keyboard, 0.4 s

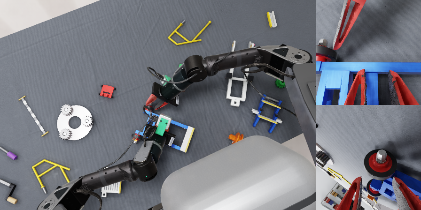R -18 864 206, -58 74 -32, 81 50 -31, 36. L 24 885 141, 28 68 68, 92 0 -38, 23. Camera 923, 0 97 23, 100 0 0

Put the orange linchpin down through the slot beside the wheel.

R> x1 L> r4 s2 x1
